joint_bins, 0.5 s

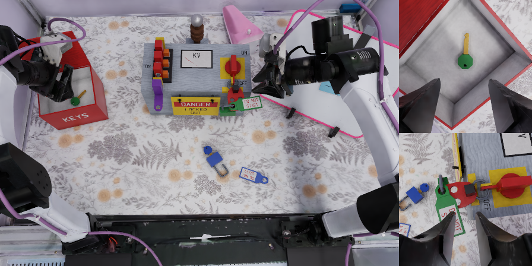R joints 9 96 90 -55 -55 -57, 352 -122 251, 15 85 -50, 99 -15 4, 26. L joints 18 108 97 -59 23 47, 406 396 157, 42 -28 -87, -54 -84 1, 56. Camera 22 27 893, 31 -1 -95, -3 -100 0

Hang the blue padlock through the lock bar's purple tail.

125 127 127 129 128 128 77 100 116 128 114 120 140 231
